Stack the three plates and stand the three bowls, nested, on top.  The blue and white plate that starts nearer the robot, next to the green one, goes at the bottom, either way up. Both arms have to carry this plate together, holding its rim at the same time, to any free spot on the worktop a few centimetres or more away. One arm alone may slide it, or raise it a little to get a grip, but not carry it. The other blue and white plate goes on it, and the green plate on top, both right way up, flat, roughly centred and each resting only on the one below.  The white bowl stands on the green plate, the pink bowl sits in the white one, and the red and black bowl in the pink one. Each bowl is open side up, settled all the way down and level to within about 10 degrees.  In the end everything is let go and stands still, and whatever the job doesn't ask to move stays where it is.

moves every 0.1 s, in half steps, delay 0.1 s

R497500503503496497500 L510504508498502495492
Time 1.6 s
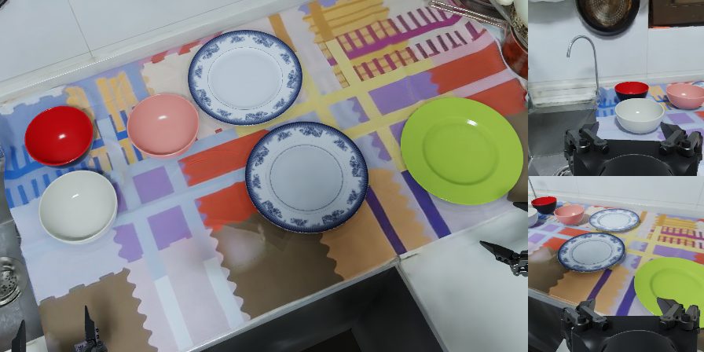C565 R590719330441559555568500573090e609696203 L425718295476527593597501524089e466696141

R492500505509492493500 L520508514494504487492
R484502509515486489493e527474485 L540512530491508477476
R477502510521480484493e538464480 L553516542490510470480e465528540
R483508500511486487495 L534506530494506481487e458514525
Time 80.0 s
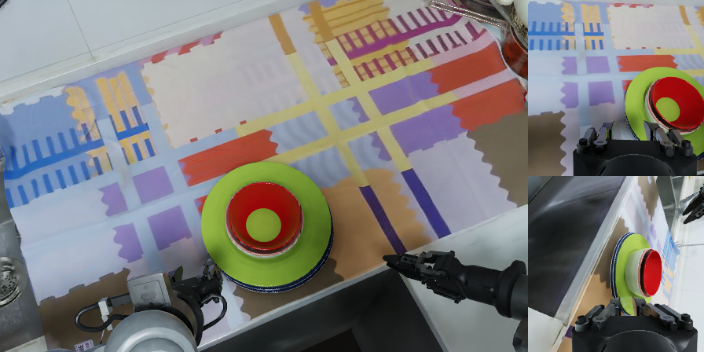C565 R549726316425554539451416524020e651614251 L476718312502580561596481522044e391649233

hold
hold
hold
hold
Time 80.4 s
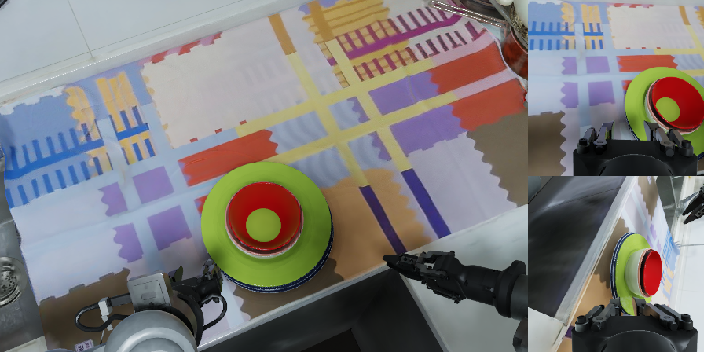C565 R549726316425554539451416524020e651614251 L476718312502580561596481522044e391649233

done
